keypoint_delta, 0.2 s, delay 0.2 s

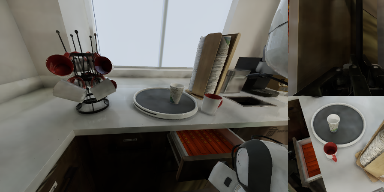R 331 449 214, 32 72 62, 7 63 -77, 11. Camera 326, 1 41 91, 100 -3 0

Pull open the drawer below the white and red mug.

R505498447501513485500499500
